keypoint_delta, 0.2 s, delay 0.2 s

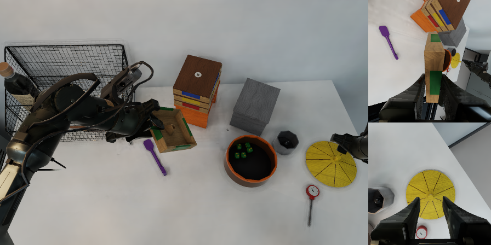R 476 680 301, 17 93 32, 89 0 -46, 40. L -68 510 281, 58 79 22, 76 -62 21, 24. Camera 792, 0 87 50, 100 0 0

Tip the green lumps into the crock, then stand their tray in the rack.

R500500500504500498496500502 L427466506424531547453486575
